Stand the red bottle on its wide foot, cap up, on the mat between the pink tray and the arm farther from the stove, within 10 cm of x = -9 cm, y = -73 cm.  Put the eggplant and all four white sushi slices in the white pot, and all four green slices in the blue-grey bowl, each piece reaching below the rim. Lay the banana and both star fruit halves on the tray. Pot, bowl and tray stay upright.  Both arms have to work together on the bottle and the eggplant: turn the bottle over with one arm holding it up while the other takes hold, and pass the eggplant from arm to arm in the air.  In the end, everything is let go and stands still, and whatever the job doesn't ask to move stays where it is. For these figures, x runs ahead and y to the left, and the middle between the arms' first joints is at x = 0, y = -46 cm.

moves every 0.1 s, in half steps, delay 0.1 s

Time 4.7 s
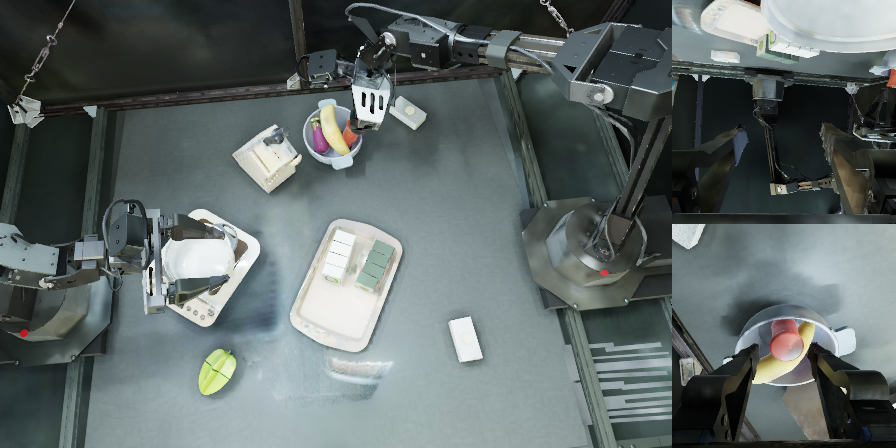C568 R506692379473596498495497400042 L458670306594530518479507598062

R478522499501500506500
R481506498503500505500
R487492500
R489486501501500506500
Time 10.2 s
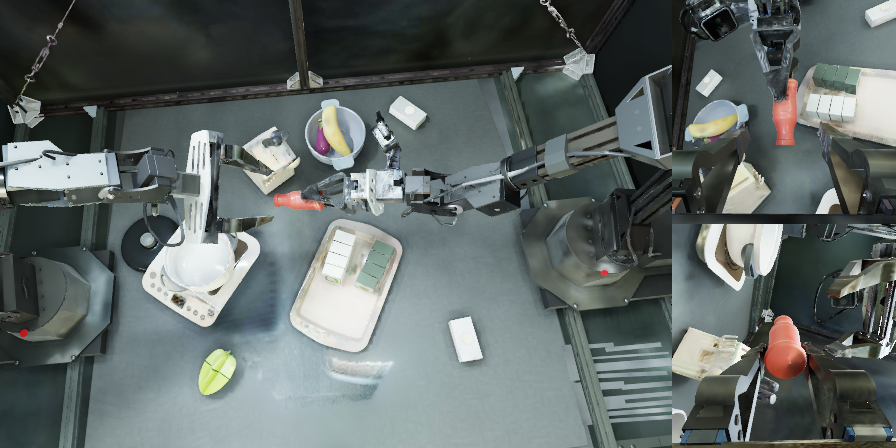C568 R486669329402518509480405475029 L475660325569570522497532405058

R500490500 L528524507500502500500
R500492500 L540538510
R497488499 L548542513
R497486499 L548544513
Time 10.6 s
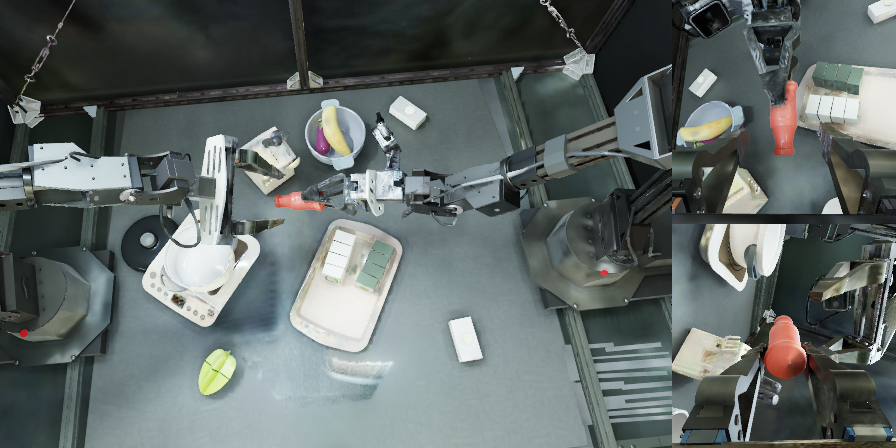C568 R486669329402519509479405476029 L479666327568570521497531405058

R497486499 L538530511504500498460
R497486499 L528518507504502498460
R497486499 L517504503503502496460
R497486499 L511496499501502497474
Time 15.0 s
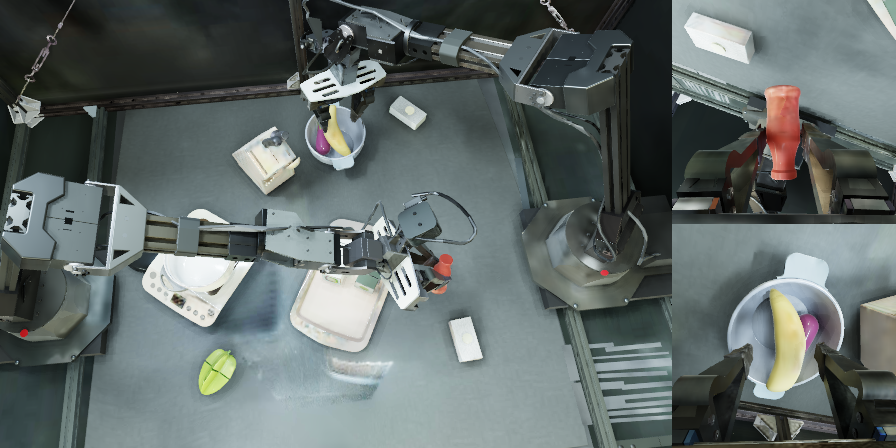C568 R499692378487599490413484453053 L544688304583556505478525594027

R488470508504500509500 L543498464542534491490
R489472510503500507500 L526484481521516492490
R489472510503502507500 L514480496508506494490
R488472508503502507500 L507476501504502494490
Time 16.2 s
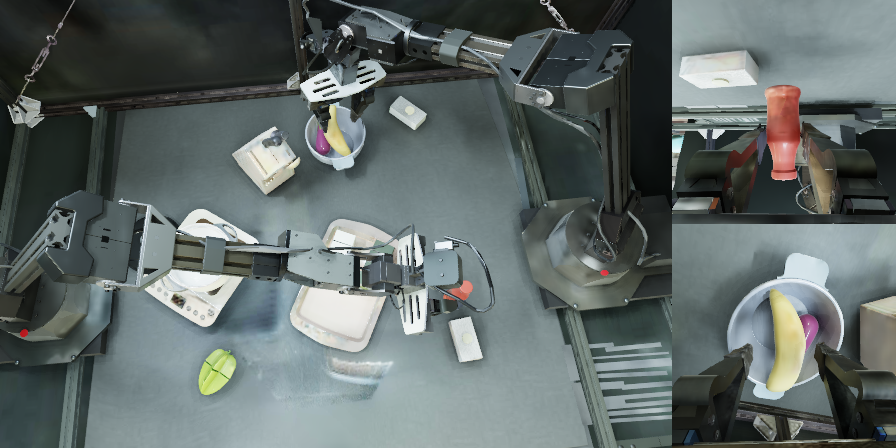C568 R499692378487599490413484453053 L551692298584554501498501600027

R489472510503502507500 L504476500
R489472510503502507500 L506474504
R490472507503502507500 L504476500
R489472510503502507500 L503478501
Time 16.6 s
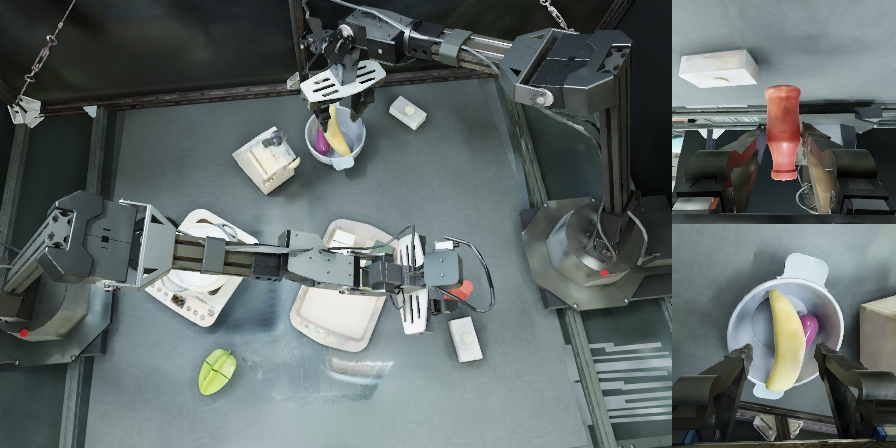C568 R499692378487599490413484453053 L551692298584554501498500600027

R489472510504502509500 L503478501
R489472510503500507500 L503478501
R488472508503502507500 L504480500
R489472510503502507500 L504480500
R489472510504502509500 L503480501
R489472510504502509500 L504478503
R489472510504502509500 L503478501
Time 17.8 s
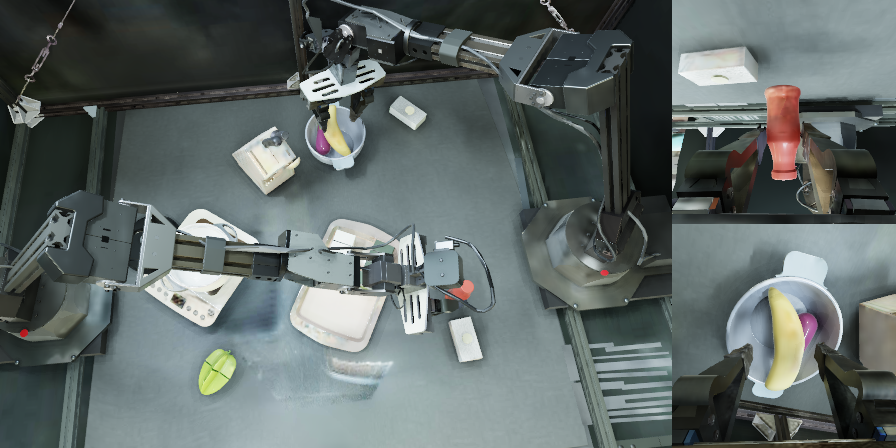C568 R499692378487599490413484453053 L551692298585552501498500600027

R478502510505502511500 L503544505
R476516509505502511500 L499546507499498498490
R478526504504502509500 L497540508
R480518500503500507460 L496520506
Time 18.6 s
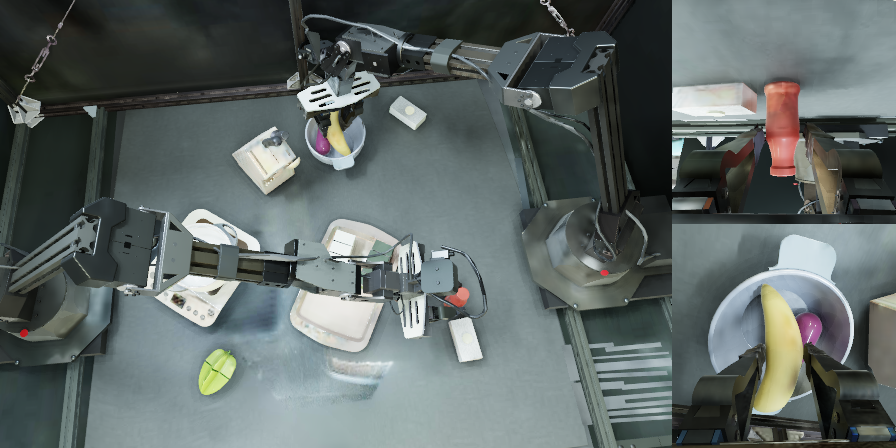C568 R496700379484598493413482454032 L552701297586551501499500600041

R491488500503500505469 L494500507500498500511
R492488502 L494500507
R489486501 L494502507
R491486500 L494502507
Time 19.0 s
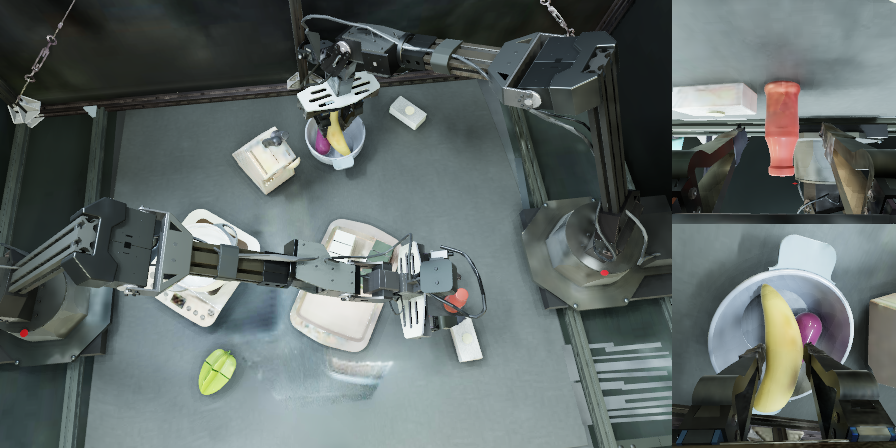C568 R496700379484598493413482454032 L552701297586550501499501600061

R491486500 L494502507
R491486500 L494498507
R491486500 L494498507
R491486500 L486486507
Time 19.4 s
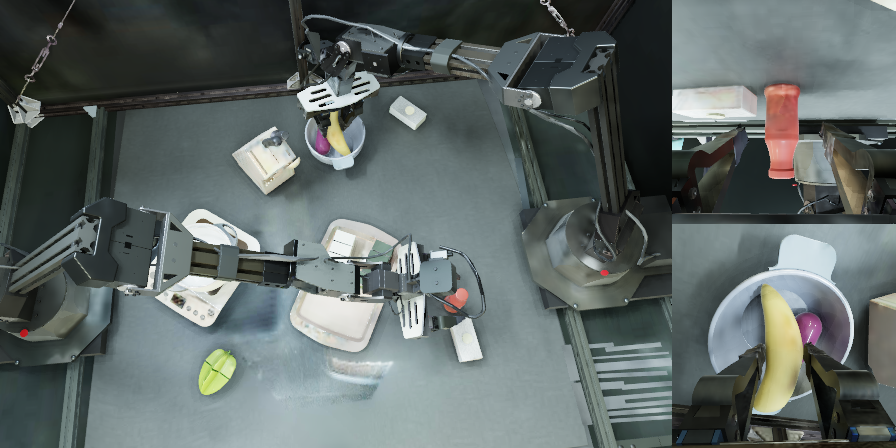C568 R496700379484598493413482454032 L552702297586551501498501600061

R491486500 L475468507
R493470499 L454438501503502501500
R496454500 L443404496505504497500
R498418501 L421406473520518506500
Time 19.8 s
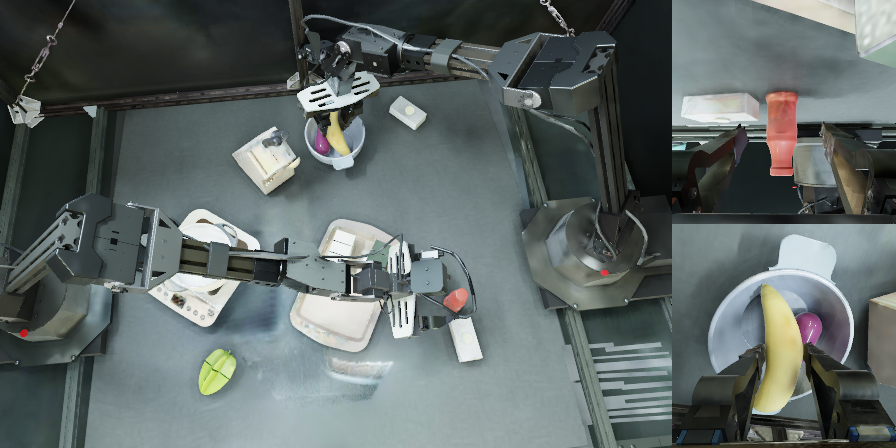C568 R496700379484598493413482454032 L546700297585553501499500600061

R498382505503500505490 L404422450536532516500
R491364495505490506490 L388446426550548523500
R489368481507482506490 L379460415556558525500
R480388434511456499490 L368470416557564527500
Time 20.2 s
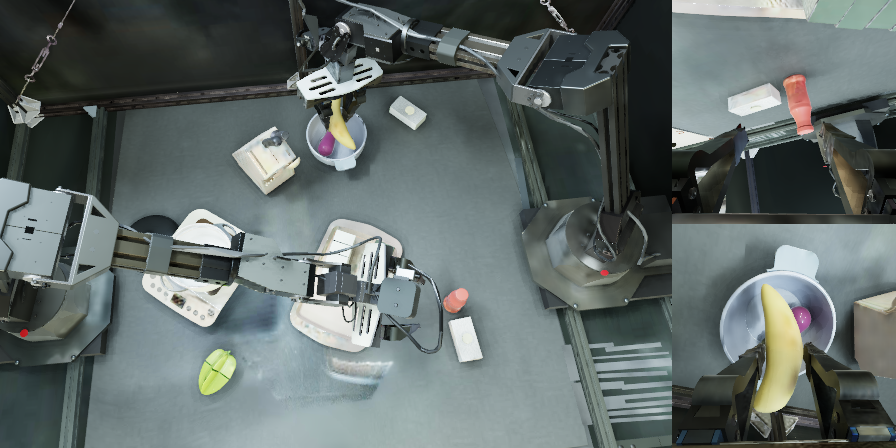C568 R498689378487599490414484452032 L530689290579562498521477595061

R471402396514434496490 L358480423556568529500
R471422361514416491490 L350484433553570528500
R474434349513410490490 L344492440550570527500
R484444348513408490490 L340498451548572526500
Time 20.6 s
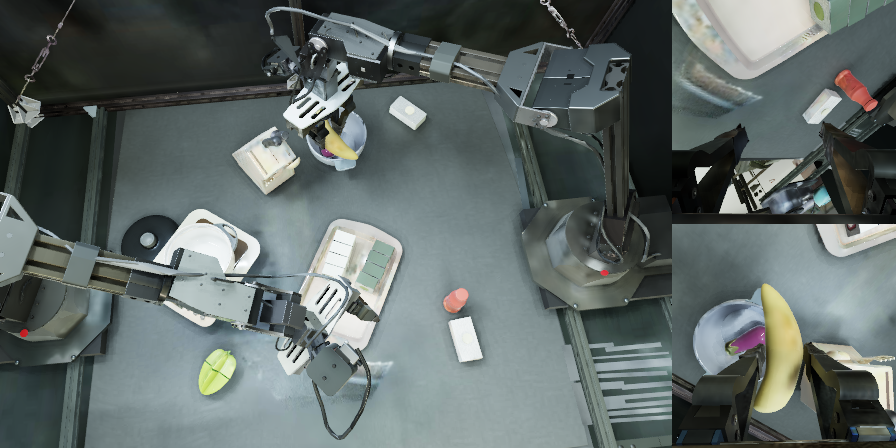C568 R495680359500600491440493420032 L507686277564576492562454563061

R491452349513408490490 L336506457546574527500
R499466351514406487490 L334514467541574527500
R503474351512404488490 L333518472539576526500
R509494354511404486490 L333524483536578525500
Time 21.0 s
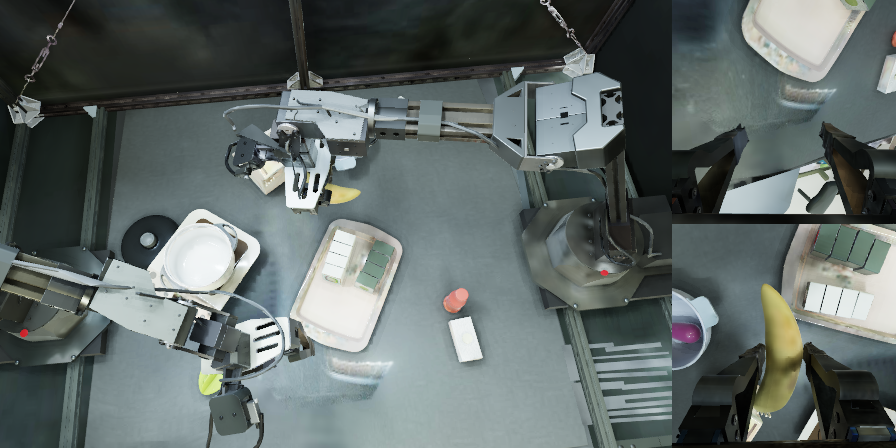C568 R495678332514599501496502400032 L480686270548587489588453512061

R515512358512406483490 L333532488534578526500
R524534363513406481490 L352534496527568525500
R529548365512406479490 L372534500522558523500
R533560376512410479490 L414528505514534516500
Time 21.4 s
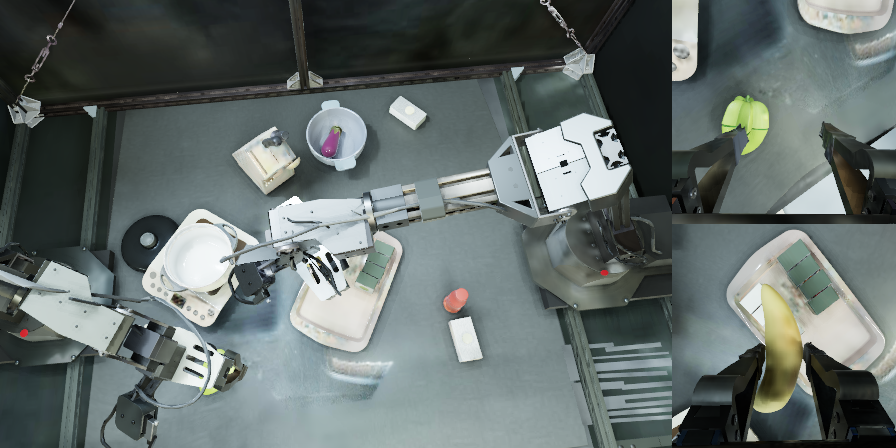C568 R498683307520596519554505416032 L455689267532594489586467462061

R536566384510414480490 L449520504508516512500
R527554417508436485490 L473516504503504507500
R519538442507456490490 L482514504503502507500
R507516477503480496490 L486514502503500505500
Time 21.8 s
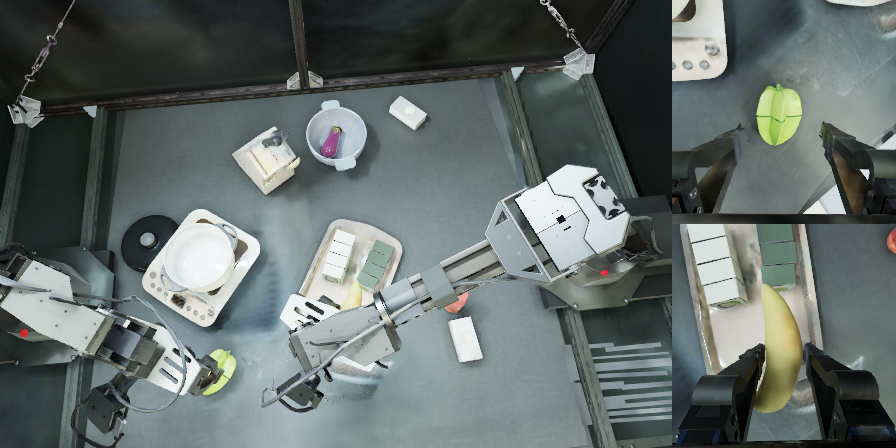C568 R504695287520592534587500451032 L448691268527596490582471451061

R501500493500494500490 L487512500
R496490500 L486514502501500506500
R496490502 L487512501
R496490502 L487512501
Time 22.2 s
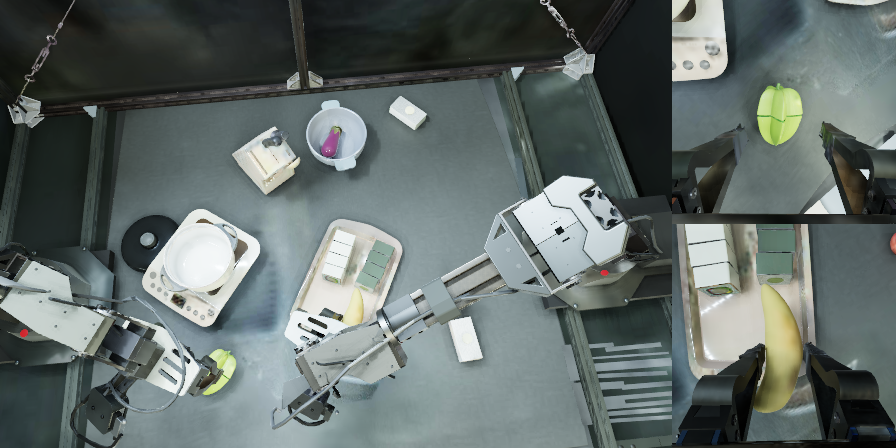C568 R505697285519591537590499457032 L448691267527596490582471451061

R496488502 L488512503
R496488502 L488512503
R496488502 L488512503
R496488502 L487512501
R496490502 L488512503
R498490501 L488512503
R496488500 L488512503
R496488500 L488512503
R496488502 L488512503
R496490500 L488512503
R496488500 L486512504
R498490501 L488512503
R496488500 L488512503
R496488500 L488512503
R496488500 L488512503
R497502499497504504490 L496512502504500514500
R501516497494506505490 L504514498508502523500
R502530499490512507490 L511530495515506537500
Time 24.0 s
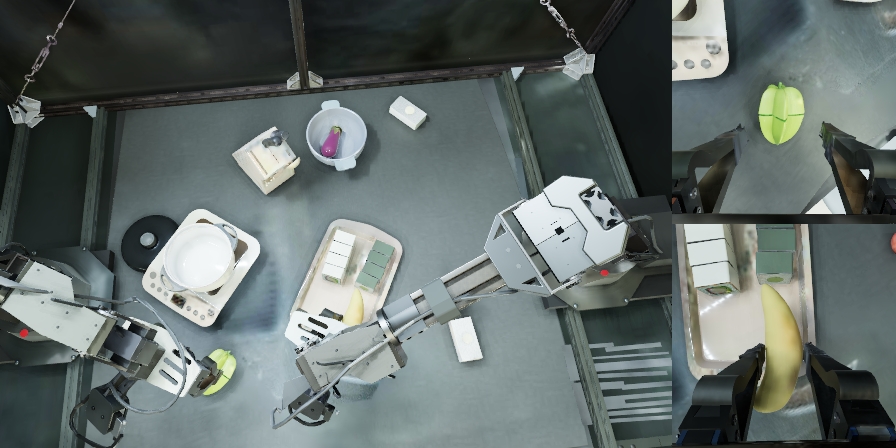C568 R505699285519592536590499456032 L448692267522597492583477449061

R502538499488514508490 L513546494518506547500
R500524500490512507490 L507564497513504538500
R498510501494508505490 L500576500507500523500
R497498499497504504516 L497568504503498512500
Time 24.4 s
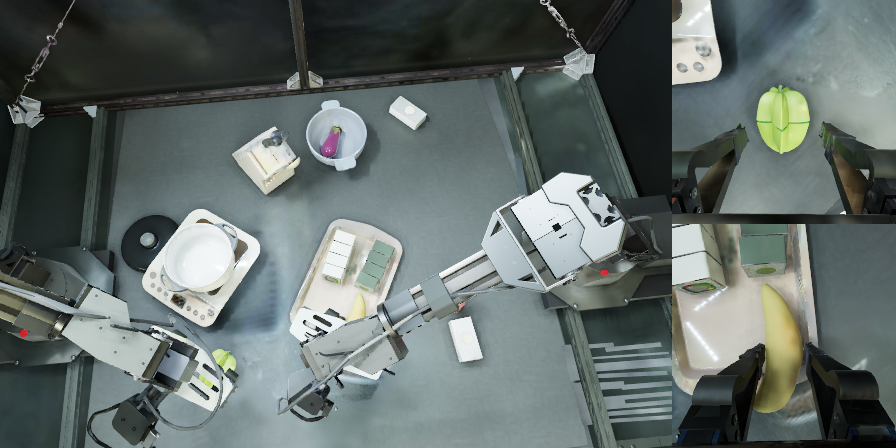C568 R506705285518594530587499451032 L450701266502600499583497445061

R497492499499504503516 L495558504501498506500
R496478495499502503514 L490540507503498505460
R492464493 L486526507503498505460
R489430501499516507488 L486516507503498505460
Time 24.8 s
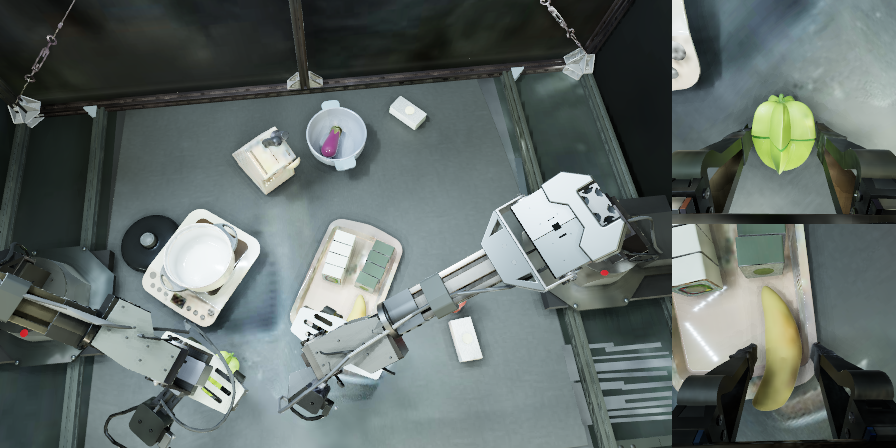C568 R506705285519593530587498451046 L452706266503600499583497445048

R487400515500532513488 L485516509503498505460
R491384551499562522493 L484514508501498506460
R494382587500584529500 L484516508502498508460
R496396614501602530500 L485506505502498508490
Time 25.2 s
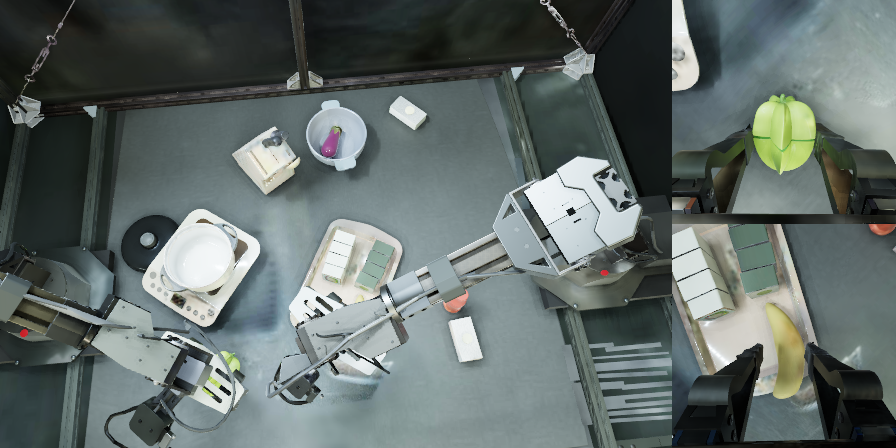C568 R506692290520594527572504431036 L452706266503600499583497445045

R503414624502606528500 L486498507503498507490
R504434622501608526500 L502474514503496507490
R501444621503608525500 L526448517502494504490
R497460621502608523500 L573438534500488500490
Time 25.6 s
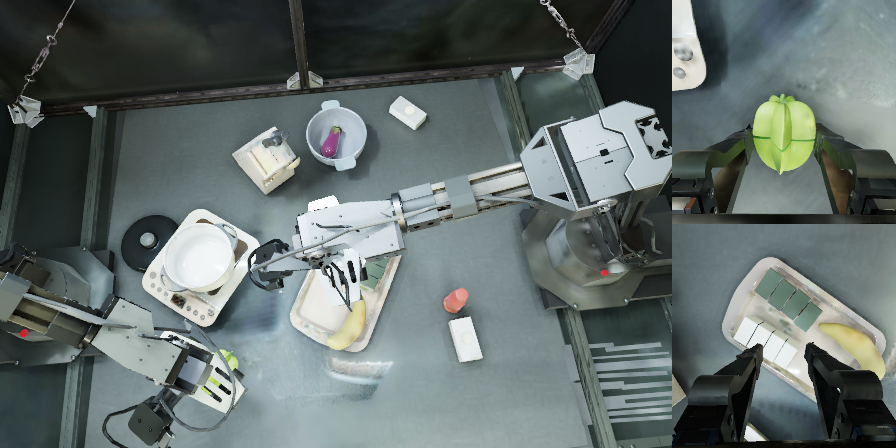C568 R506680311520597517513514402035 L452704266500600500584500445045

R493470622504608522500 L607444549500484500490
R487484623504608522500 L623464570499482503490
R482490626505608524500 L625478583499482503490
R475506635505614524500 L622494600499480503490
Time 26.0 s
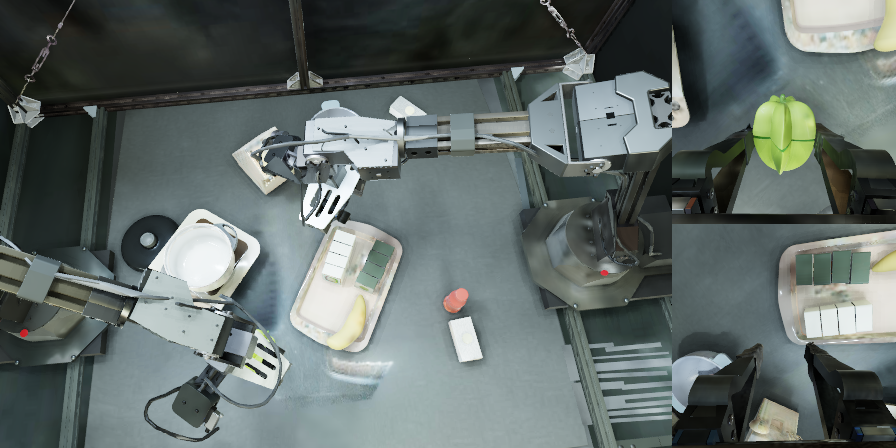C568 R505678333517598507447515416035 L470695275502600500587498452045

R468520645504618522500 L619504612499480503490
R466540649505614520500 L587512596499484503490
R465550647504608518500 L559512574499486503490
R466562635504598518500 L529508537499492503490
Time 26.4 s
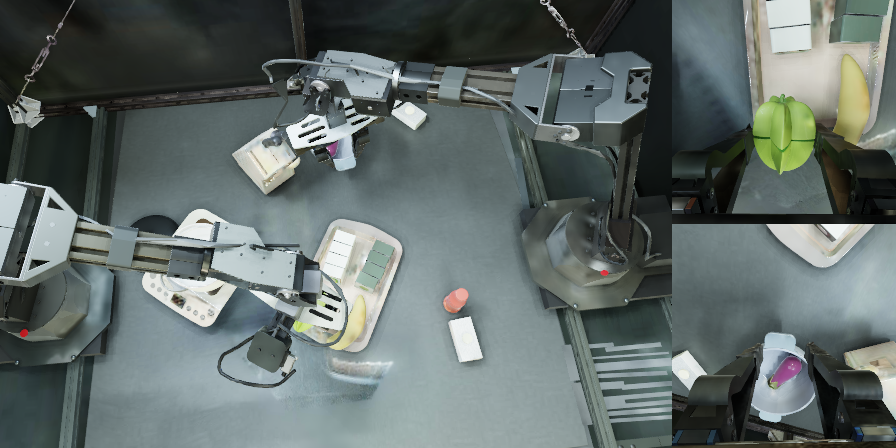C568 R501684357509600501404509473035 L489695293502600500592498461045

R467570628501590517500 L510502513
R475558598502566514500
R480540571501546511500
R485516538502524508500
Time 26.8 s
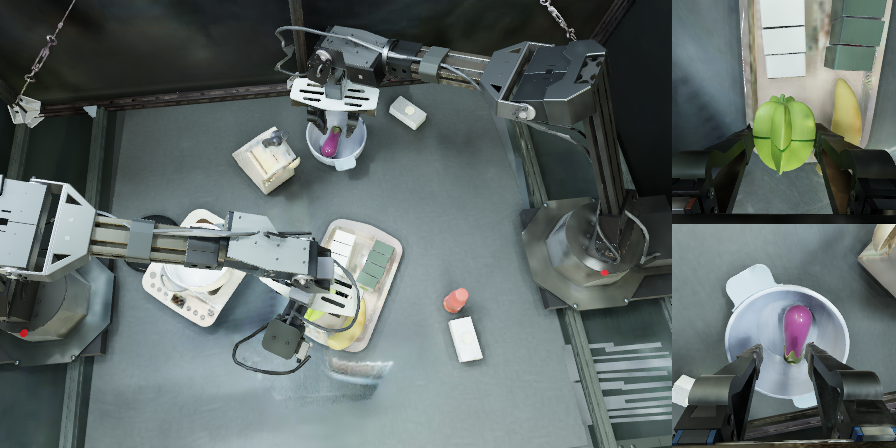C568 R498696376502600500403502522035 L492696296502600500593499463045

R486500518503510505500
R491490509503504505500
R490488507
R492488506
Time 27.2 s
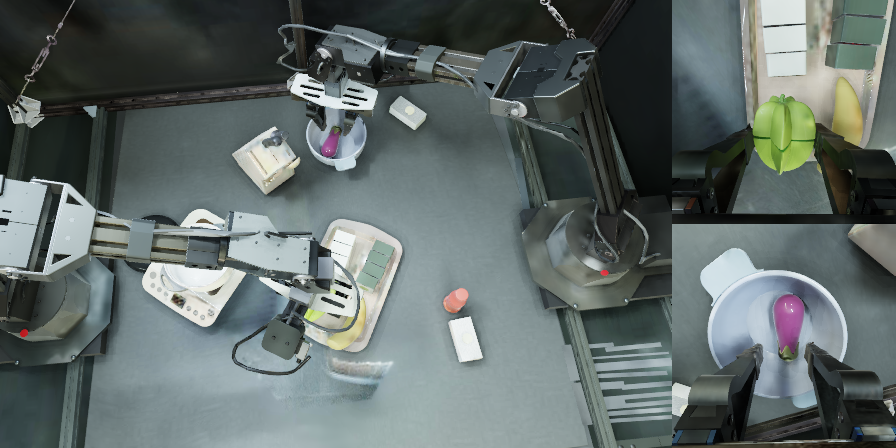C568 R497699379501600499404501528035 L492696296501600499593499463045

R494488505
R494488505
R494488505
R494488505
R494488505
R494488505
R494488505
R494488505
R494490505
R495490503
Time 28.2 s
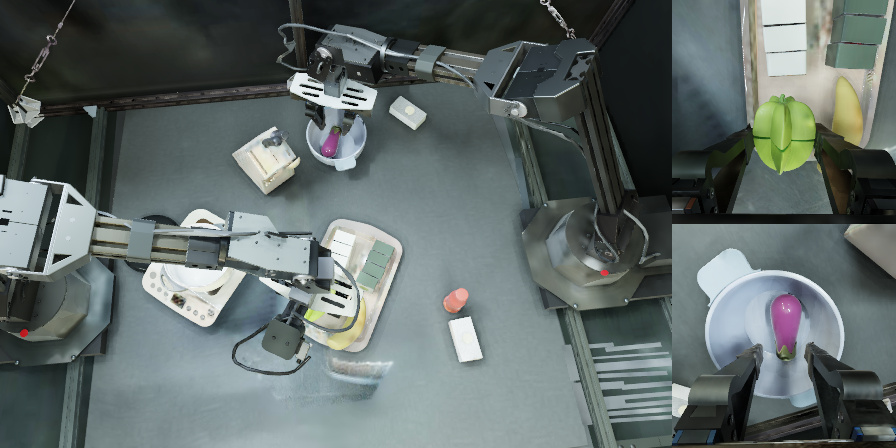C568 R497698379500600500404500529035 L492696296501600499593499463045

R496492502
R496492502
R496492502
R496492502
R496492502
R496492502
R497492504
R497492504
R496492502
R498494501
R496494502
R498494501
R499494503
R498494501
R498494501
R499494503
R498494501
R498494501
R498494501
R498494501
R498494501
R499494503
R498494501
R498494501
R498504501 L500508500
R498516501 L501516502
R499538498 L500536500
R502560495499502498500 L496550502
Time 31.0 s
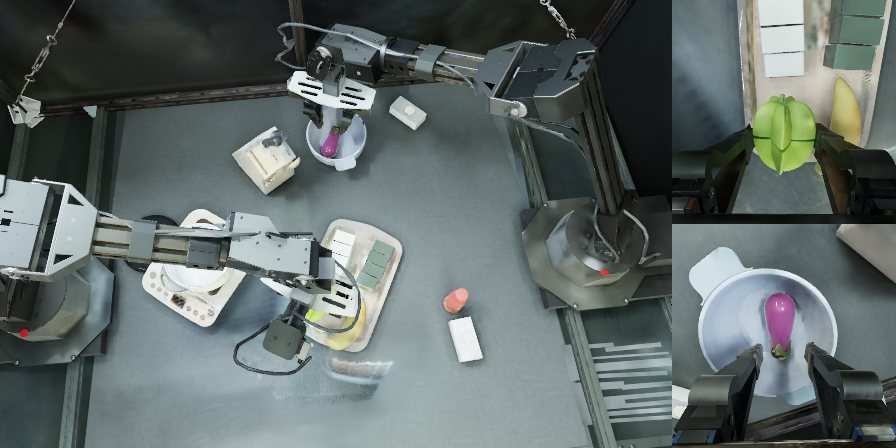C568 R495699380498600501404497529035 L492697296502600499593498463045

R503564492 L493548499
R506554495 L491538500
R506538493 L491526500
R507526492 L491518500
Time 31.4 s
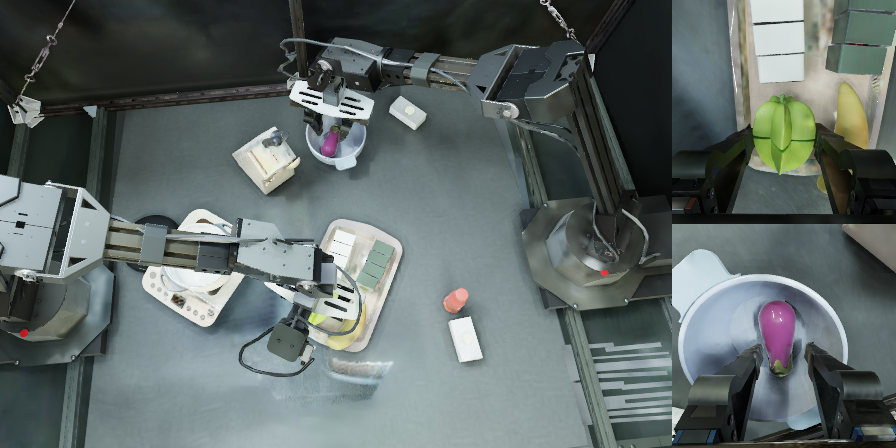C568 R495706380497600501405497531035 L493703295502600499593498463045

R507520492498500496465 L489512501502500504518
R507516492498500496465 L490508502502500504518
R507516492498500496475 L491490500502502504516
R507516490498500496475 L493468499
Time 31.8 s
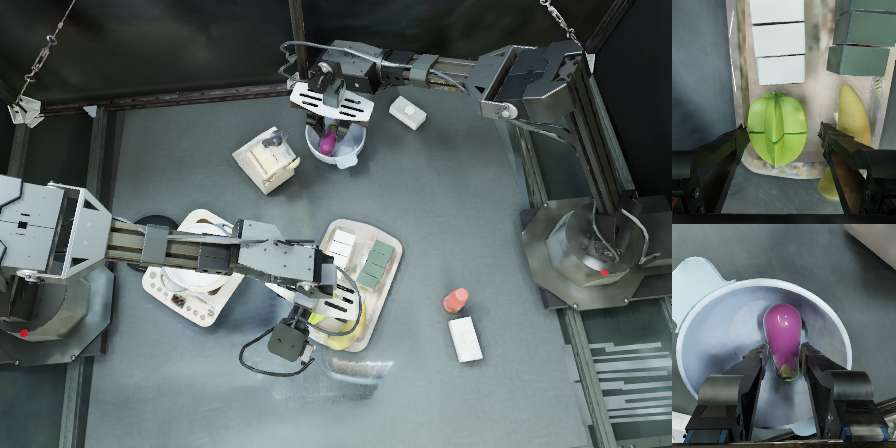C568 R495707380497600501405497531026 L493704296502600500593498463060

R507510492498500496475 L497436499500498500500
R506504493 L506406499499496494500
R507478492 L525406502498484472493
R507448492 L541422503496470453493
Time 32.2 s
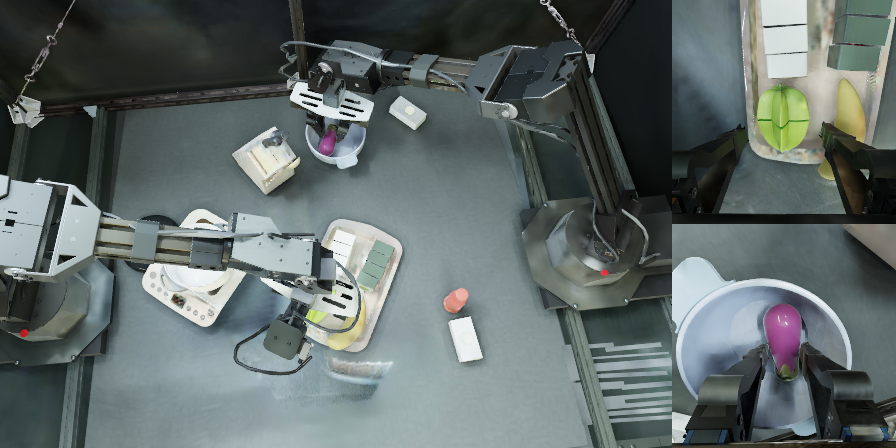C568 R495707380498600501405497531026 L492695296502600500593498464061

R507422490501500502490 L551442505492458435495
R503402488507502510490 L552456507486450427500
R506414466515506526490 L544450508478448420500
R514432440519510540490 L536442510472448416500
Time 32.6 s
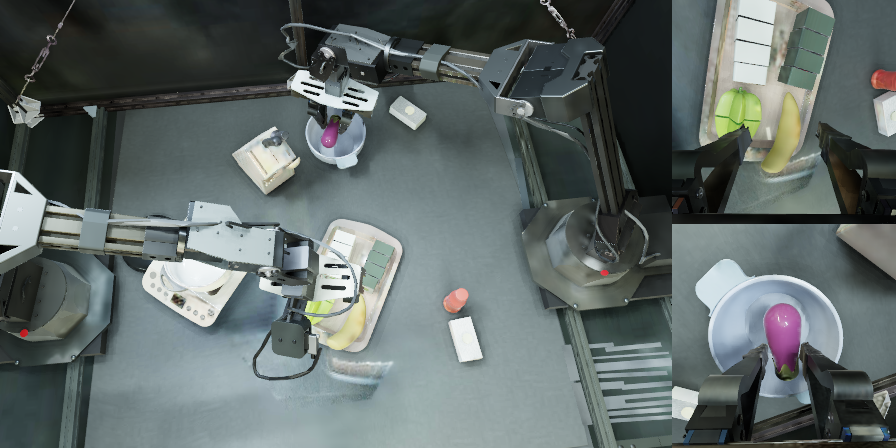C568 R497694378493600503406493534026 L502684297544590499590456495055

R514452412522508556490 L518430511466452414500
R514464392522506565490 L505424511463456416500
R510470376516502572490 L483416510458462416500
R509474368512498574490 L468414511455468417500
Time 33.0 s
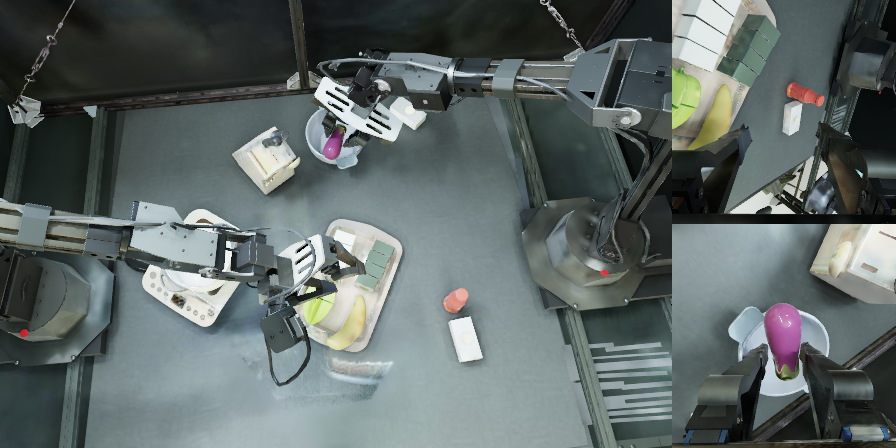C568 R498686364463591516416460537026 L504673298579561500559424526055

R507470364504494575490 L458426509461478430500
R505466361501488577490 L454442506467486445500
R506460362492486577490 L466466503480492467500
R507454364487482577490 L480484500490496483500
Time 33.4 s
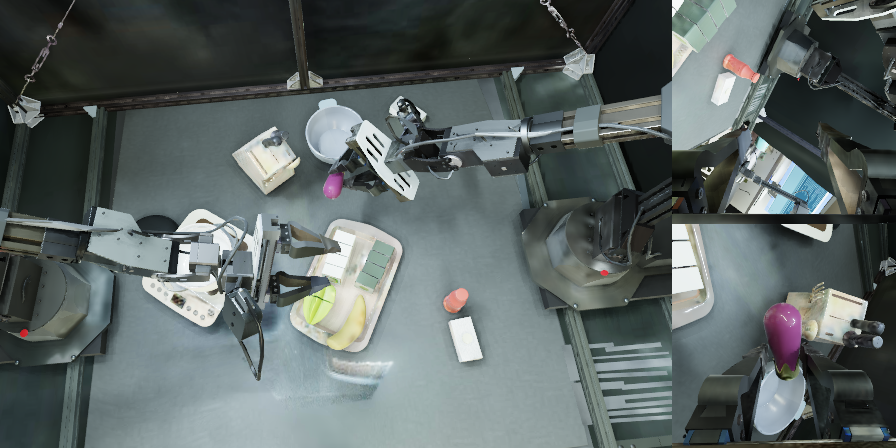C568 R499678341424563516444424534026 L498661300596526502522416550055

R510456370484478569490 L490500498495498494500
R513456377481476564490 L493504499
R516464389479476559490 L495506498
R517476395477476555490 L495508498
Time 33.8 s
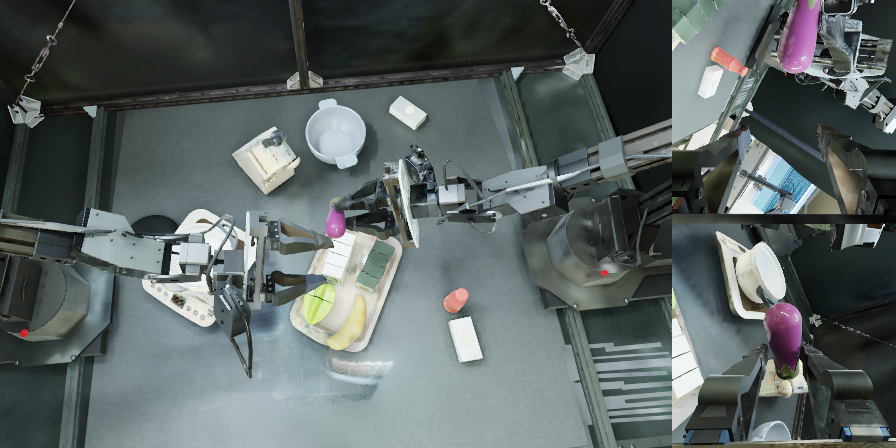C568 R499667319403524501478411541026 L497659300598521503517416552055

R516494420481482540490 L495506498
R513506443485486525490 L495506498
R510518473493494510490 L496506495
R508522489 L496506495
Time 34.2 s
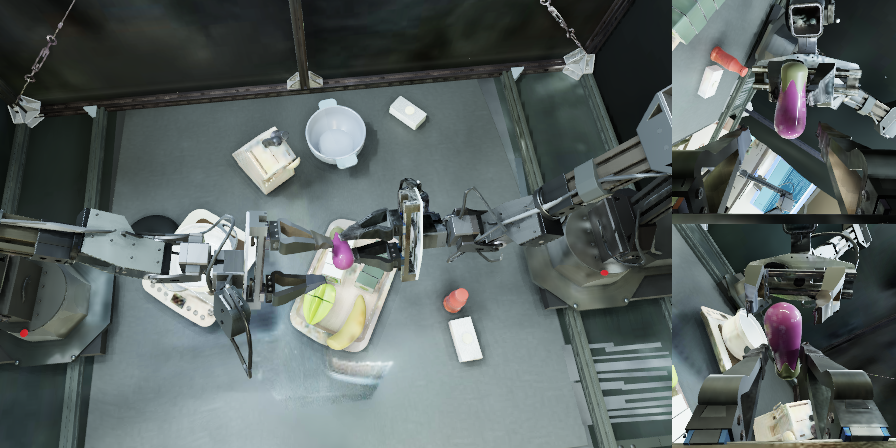C568 R500662306401498490497413550026 L497659300598521503517416552055

R506526495 L495506498
R506526495504498494490 L495506498
R507526497503498492490 L495506498
R507526497503498492490 L495506498
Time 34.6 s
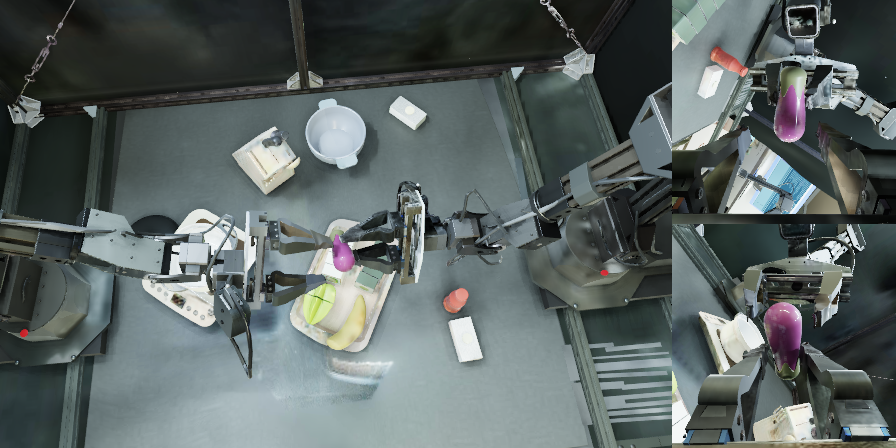C568 R501662306401496490498414551026 L497659300598521503517416552055

R506526499504500494490 L496506495
R506522499 L495506498
R506522499 L495506498
R505524497502500495490 L494508496
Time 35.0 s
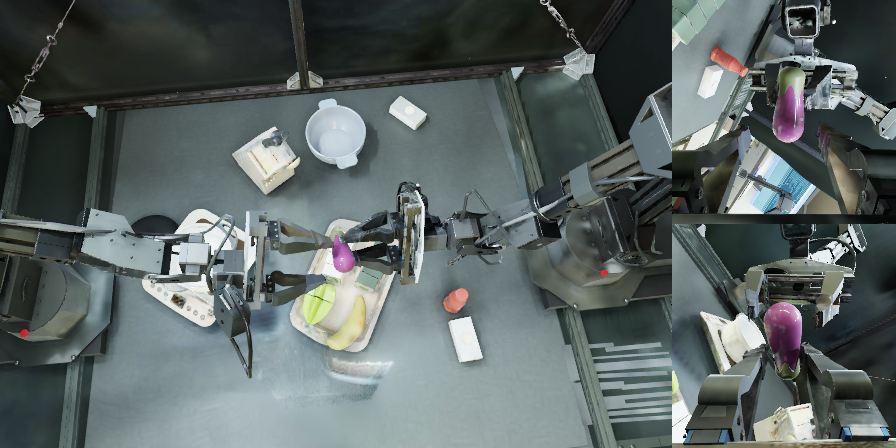C568 R501662305401496489498414551026 L497659300598521503517416552055

R507524497504498494490 L496506495
R507524497504498494490 L494508496
R507524497504498494490 L496504497
R506524499502500495490 L496504497
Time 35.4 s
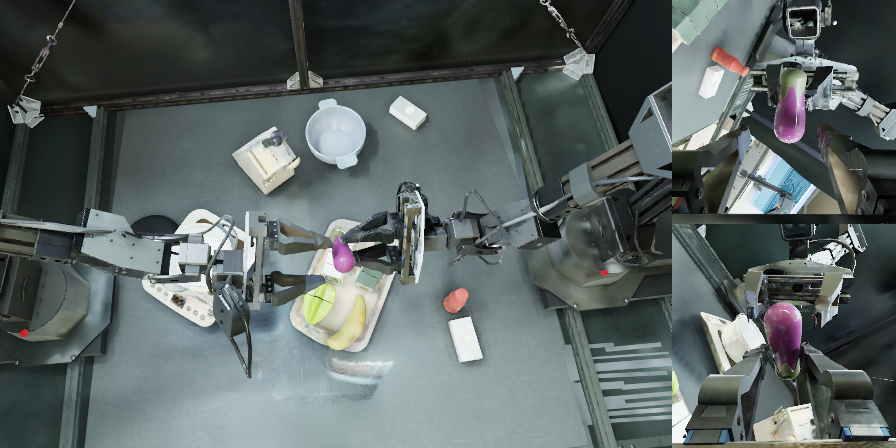C568 R501662305401496489498414551026 L497660300598521503517416552055

R506524499502500495490 L496504497
R507524501504500494490 L497504499
R506526499503500492490 L496502497
R506526499503500492490 L497502499
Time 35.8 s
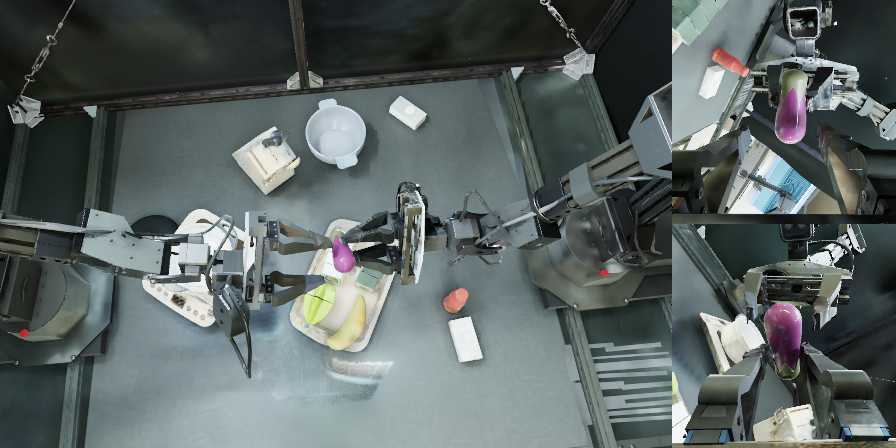C568 R501662305401496489498414551026 L497660300598521503517416552055

R506524499502500495490 L496502497
R506522499 L497504499
R506524499502500495490 L496504497
R506524499503500492490 L498504496
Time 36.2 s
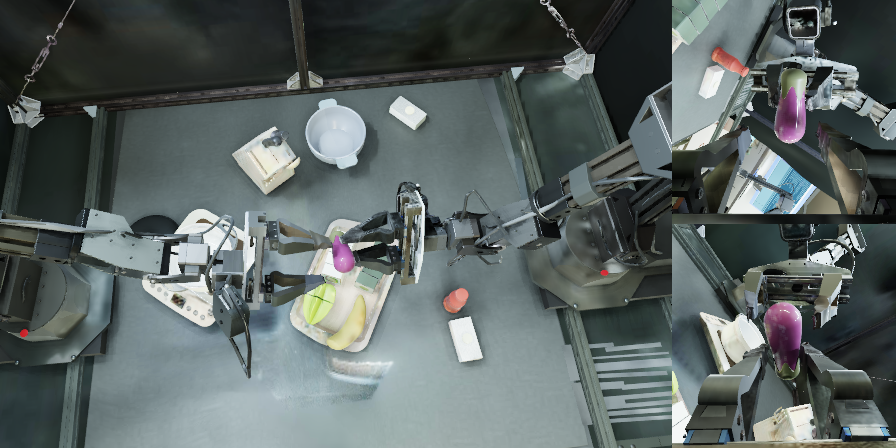C568 R501662305401496489498414551026 L497659300598521503517416552055

R506524499503500492490 L498504496
R506524499502500495490
R506518499 L497504499
R506520499 L497504499
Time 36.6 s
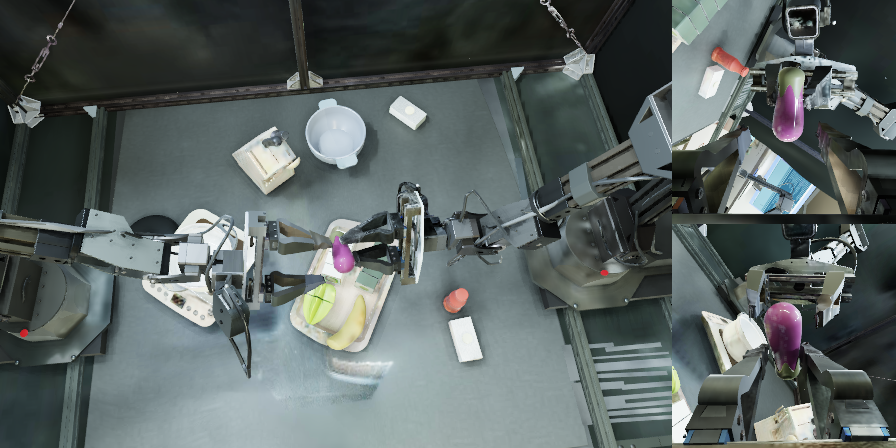C568 R501662305401497489498414551026 L497659300598521503517416552055

R506524499504500494490 L497504499
R507524497504498494490 L498504496
R507524497504498494490 L498504496
R506524499503500492490 L504500498496500502500
R507526501503500492490 L509496500494498501500
